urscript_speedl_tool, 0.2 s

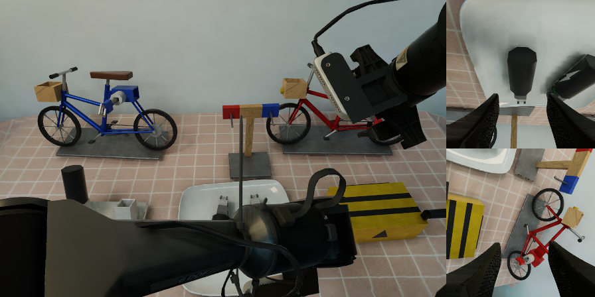R 201 285 344, -9 87 49, -38 -49 79, 51. L 72 456 250, -8 86 50, -99 1 -16, 51. Camera 541, -2 72 70, 100 2 0

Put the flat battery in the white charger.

speedl(in_tool([0.000, 0.000, 0.000, 0.00, 0.00, 0.00]), a=5) # right
rq_move(121) # right
speedl(in_tool([0.022, 0.000, 0.068, 0.00, 0.03, 0.03]), a=5) # left
rq_move(123) # left
